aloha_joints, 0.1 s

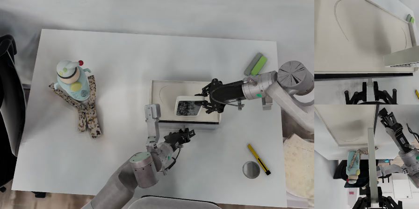R joints 76 57 -74 -100 -130 -27 -61, 394 -67 253, -4 77 -64, -100 -6 -1, 13. L joints 6 13 39 -119 -72 28 53, 351 -41 34, 60 -44 -67, 3 -82 57, 14. Camera 111 32 1081, 30 2 -95, 7 -100 0
[0.108, 0.218, 0.681, -2.074, -1.253, 0.484, 0.923, 0.20, 1.332, 0.994, -1.287, -1.746, -2.262, -0.468, -1.066, 0.19]

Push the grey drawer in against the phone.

[0.114, 0.218, 0.681, -2.077, -1.253, 0.484, 0.925, 0.22, 1.332, 0.994, -1.287, -1.746, -2.262, -0.468, -1.066, 0.00]
